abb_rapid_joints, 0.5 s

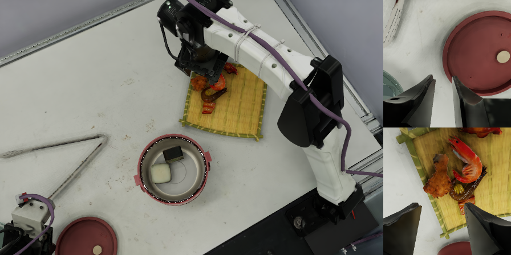R joints 17 134 125 -80 15 70, 436 -188 81, 10 -24 -97, -81 -59 6, 56. L joints 9 75 48 -47 21 50, 243 309 75, 30 -31 -90, -70 -71 1, 22. Camera 158 2 775, 23 -14 -96, -48 -88 1
T_ROB_R: MoveAbsJ [16.7,134.2,125.1,-80.0,15.2,70.5], vmax, fine, tool0;
T_ROB_R: g_MoveTo 55.7;
T_ROB_L: MoveAbsJ [8.8,75.5,47.8,-47.1,21.1,49.8], vmax, fine, tool0;
T_ROB_L: g_MoveTo 21.8;

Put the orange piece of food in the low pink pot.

T_ROB_R: MoveAbsJ [16.2,133.4,113.9,-67.6,15.2,71.4], vmax, fine, tool0;
T_ROB_R: g_MoveTo 56.3;
T_ROB_L: g_MoveTo 21.5;
